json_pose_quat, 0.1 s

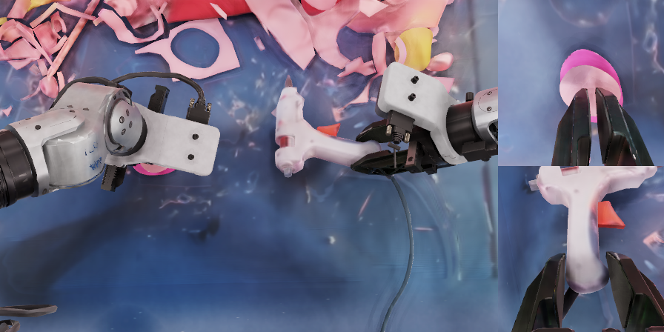R 261 -146 76, -11 70 -71, 87 -27 -41, 30. L 264 80 23, -5 -20 -98, -98 20 1, 6. Camera 174 -8 714, 11 -2 -99, 2 -100 3
{"right": {"position": [0.261, -0.146, 0.076], "rotation": [0.353, -0.782, -0.492, -0.149], "gripper": 0.030}, "left": {"position": [0.264, 0.080, 0.023], "rotation": [0.083, 0.629, -0.770, 0.063], "gripper": 0.006}}

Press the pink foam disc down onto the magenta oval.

{"right": {"rotation": [0.354, -0.782, -0.492, -0.148], "gripper": 0.000}, "left": {"position": [0.262, 0.080, 0.017], "rotation": [0.080, 0.630, -0.770, 0.067]}}
